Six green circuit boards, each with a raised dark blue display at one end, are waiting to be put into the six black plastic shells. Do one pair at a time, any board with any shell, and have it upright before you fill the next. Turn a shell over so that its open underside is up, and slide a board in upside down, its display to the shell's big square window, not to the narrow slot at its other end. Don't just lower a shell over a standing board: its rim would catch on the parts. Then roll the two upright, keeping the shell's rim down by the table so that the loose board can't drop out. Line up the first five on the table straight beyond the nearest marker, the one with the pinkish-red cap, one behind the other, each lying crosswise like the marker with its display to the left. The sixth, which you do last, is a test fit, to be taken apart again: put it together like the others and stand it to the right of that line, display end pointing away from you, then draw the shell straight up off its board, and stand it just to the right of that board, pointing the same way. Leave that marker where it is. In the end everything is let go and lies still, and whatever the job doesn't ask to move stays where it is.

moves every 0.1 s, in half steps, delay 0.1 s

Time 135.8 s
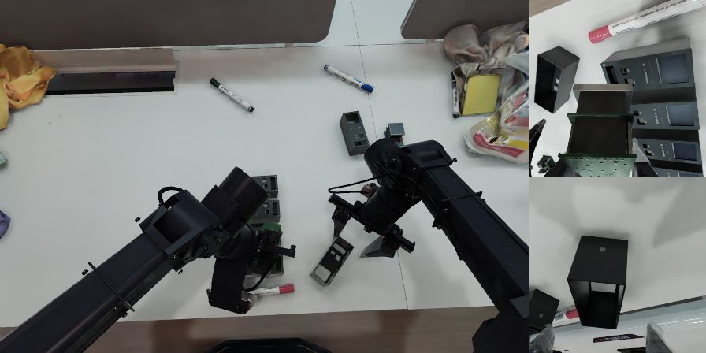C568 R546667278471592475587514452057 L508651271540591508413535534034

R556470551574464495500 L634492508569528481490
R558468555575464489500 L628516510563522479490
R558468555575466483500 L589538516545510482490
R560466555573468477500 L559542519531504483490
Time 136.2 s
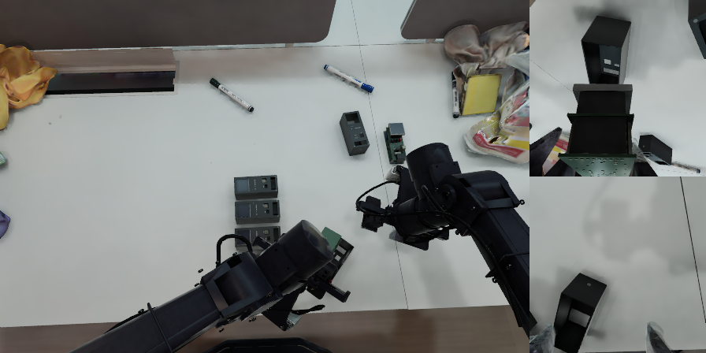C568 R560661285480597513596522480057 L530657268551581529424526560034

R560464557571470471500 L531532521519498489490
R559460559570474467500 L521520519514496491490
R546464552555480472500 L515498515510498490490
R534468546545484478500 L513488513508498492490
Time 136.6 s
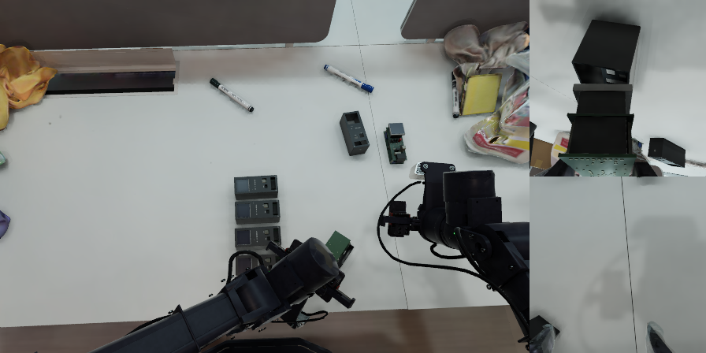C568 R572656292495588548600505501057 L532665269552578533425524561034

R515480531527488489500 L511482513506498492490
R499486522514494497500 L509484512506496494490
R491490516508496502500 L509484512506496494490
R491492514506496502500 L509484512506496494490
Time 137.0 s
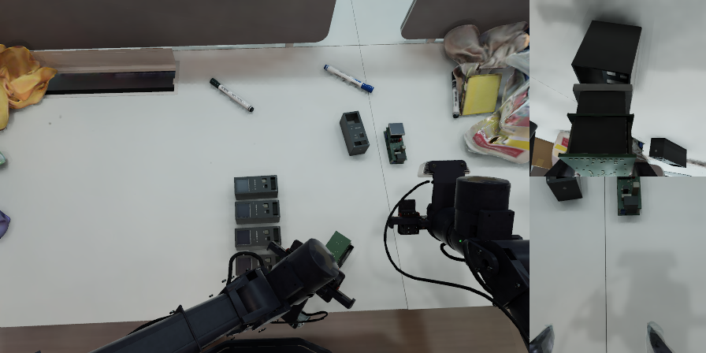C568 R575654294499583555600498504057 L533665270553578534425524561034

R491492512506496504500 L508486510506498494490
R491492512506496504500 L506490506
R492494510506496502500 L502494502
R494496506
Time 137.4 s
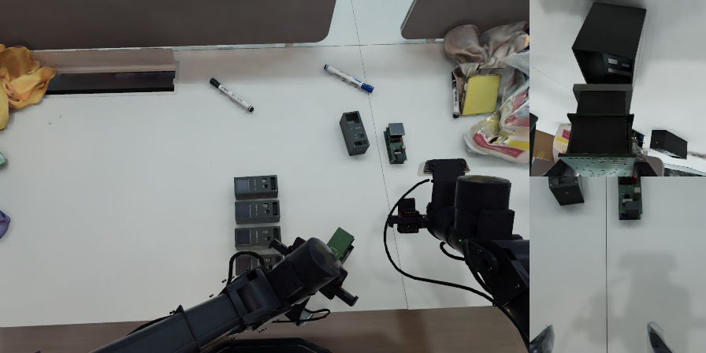C568 R574654295498582557600499505057 L534663271554576536425524561034

R496498504
hold
hold
hold
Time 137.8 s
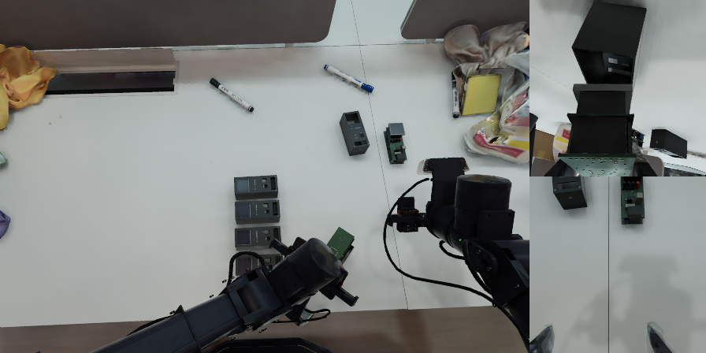C568 R574653296497582558600499506057 L534663271554576536425524561034

hold
L502504498
L504510496498500500490
L506514494
L508518494496498500490
L506524496
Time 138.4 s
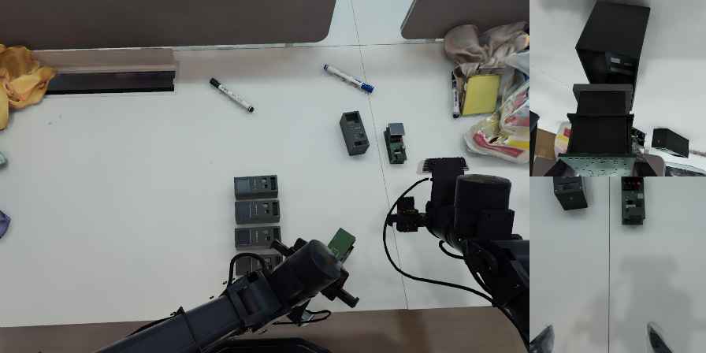C568 R574653296497582558600499506057 L535664270555575536425525562034

L502526498
L492520500
L486514503
L488512503
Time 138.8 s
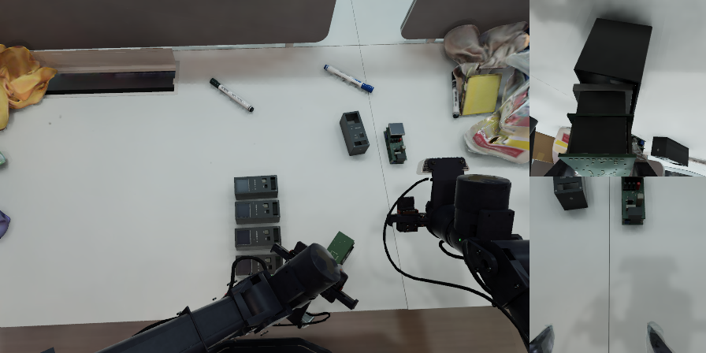C568 R574653296497582558600499506057 L533668270554576536424525561034

L494508502498500500490
L498512498
L496516498496502502490
L498516496502500510490
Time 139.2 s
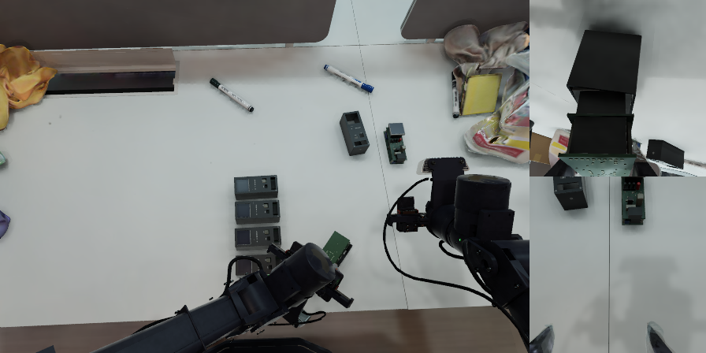C568 R574653296497582558600499506057 L533669270554576536424526560034

L502514494507498518490
L502514492511496523490
L500516494511496525490
L498516498511496525490
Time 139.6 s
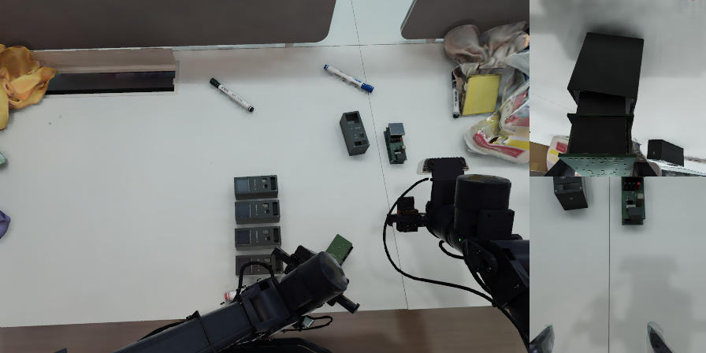C568 R574653296497582558600499506057 L534669269546579541421514560034

L498514496513496525490
L496516498505498518490
L496518498499498512490
L496520502496498510490
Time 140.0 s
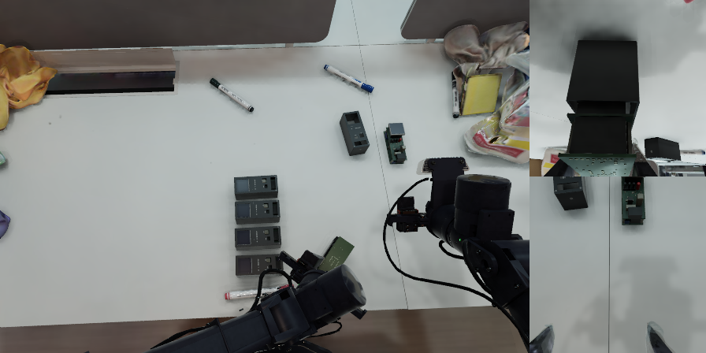C568 R574653296497582558600499506057 L535671268537581545420503560034

L496520502496498508490
L496516500496500506490
L496512500
L496510500
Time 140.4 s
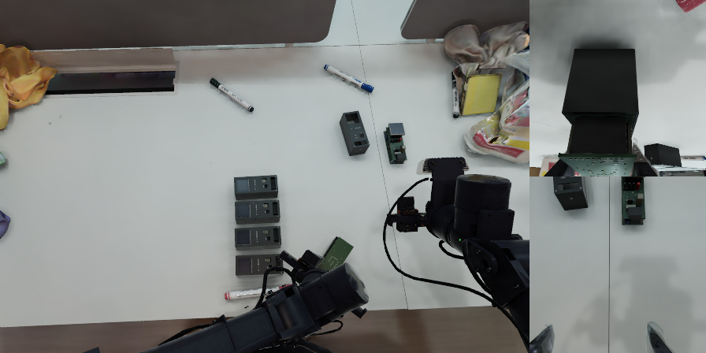C568 R574653296497582558600499506057 L535672268536582544420502560034

L496508500
L496508500
L496508500
L496508500
L498506500
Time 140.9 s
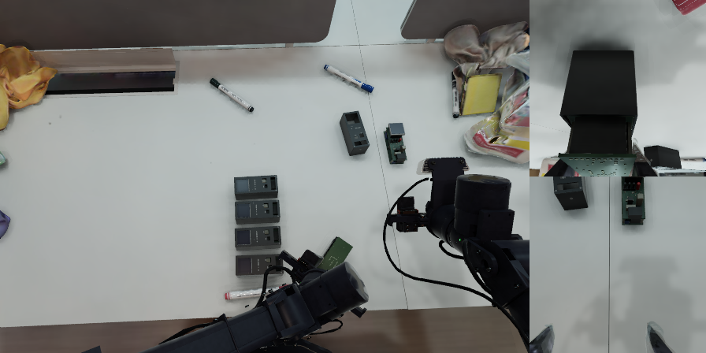C568 R574653296497582558600499506057 L535673268535583544420502560034

L498506500
L498504500
L498504500
L498504500
L498504500
L498504500
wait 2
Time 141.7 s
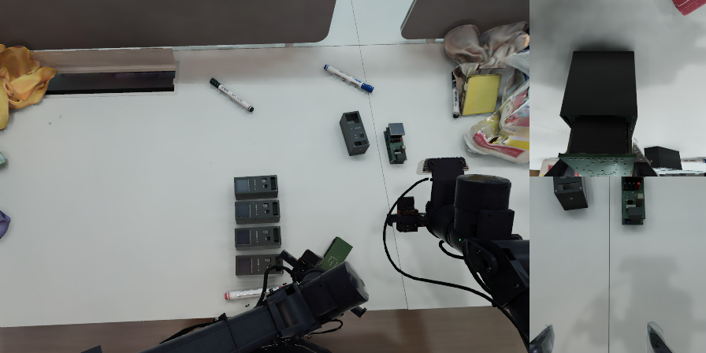C568 R574653296497582558600499506057 L535674269534583543420502560034

hold
L502492500
L502492500
L504492500502500498528
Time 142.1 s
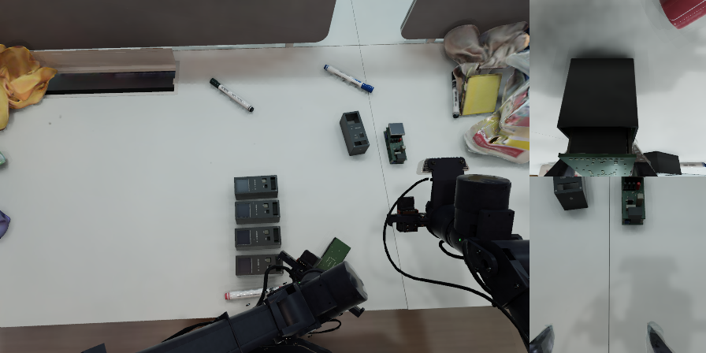C568 R574653296497582558600499506057 L534674268534584543420501560034

L504492500502500498528
L502494500502500498523
L502496500500500500506
hold
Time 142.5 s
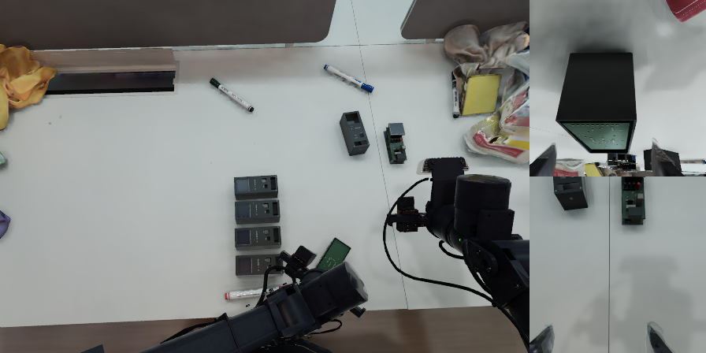C568 R574653296497582558600499506057 L535673268534583544420502560060

hold
hold
L496516496502498500500
L494528492504498498500
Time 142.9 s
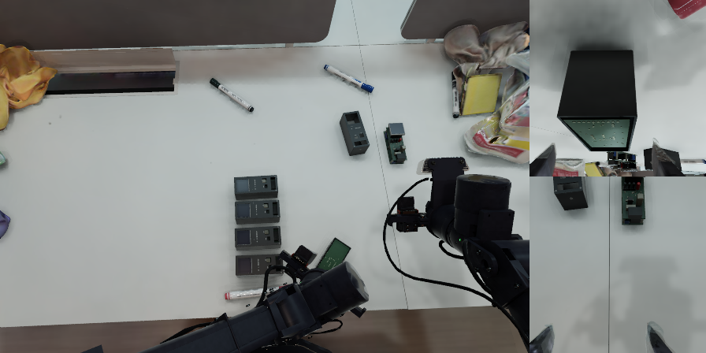C568 R574653296497582558600499506057 L534674268534583544420501560061

L492530490506498498500
L498520494506498496500
L502506500504498496460
L502498502502498496460
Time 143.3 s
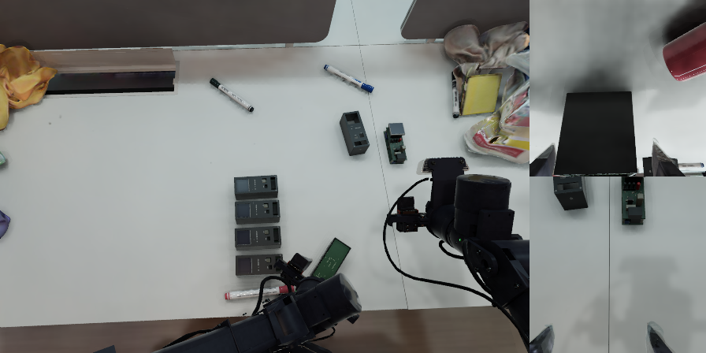C568 R574653296497582558600499506057 L533679266534582547420499559048

L500496502500498498460
L500498502500498498461
L500470502500498498461
L500440502500500498461
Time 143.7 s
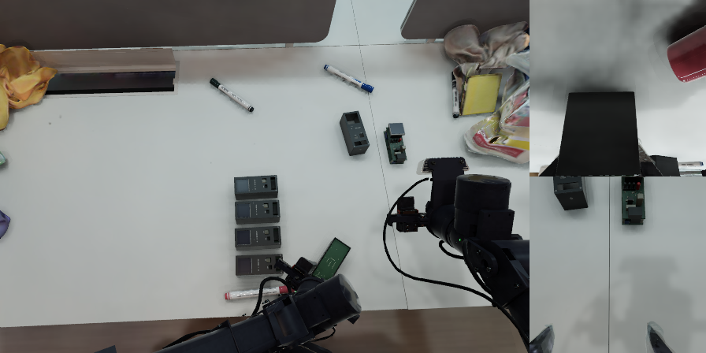C568 R574653296497582558600499506057 L533679266533582546419500559039

L482406503492498500490
L464392504482496503490
L414420504459484512490
L376452503439476517490
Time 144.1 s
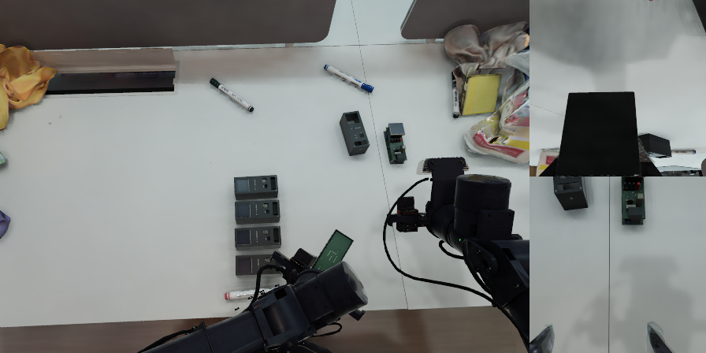C568 R574653296497582558600499506057 L527659267532586539417505556039

L354476498427466517490
L356476494425458513490
L368476490428452507490
L380478487428448503490
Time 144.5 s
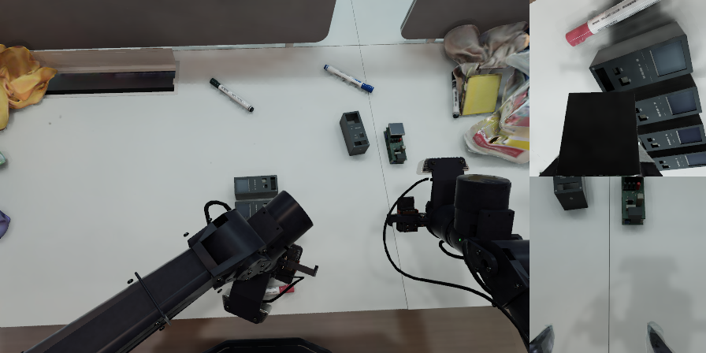C568 R574653296497582558600499506057 L500653271519598505405517526039

L389484485430444499490
L393484485432442495490
L398482488443436483490
L402480492453430474490
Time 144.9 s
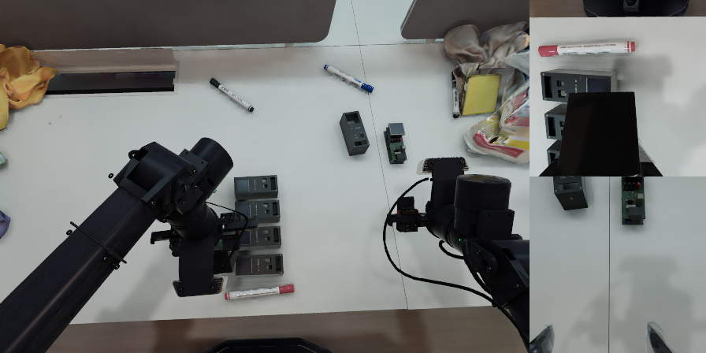C568 R574653296497582558600499506057 L478650272526593476405522480039

L406478494461426470490
L412478498465426468490
L418484498465426466490
L422486501466426464490
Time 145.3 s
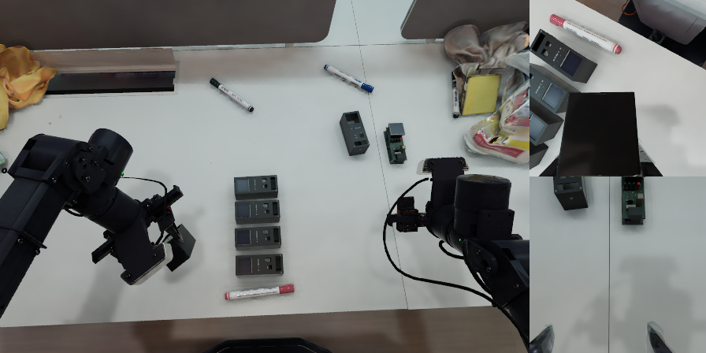C568 R574653296497582558600499506057 L457648273553582478431527433039

L430500503462430462490
L438516503460432462490
L470554501451458472490
L498582500449482478490
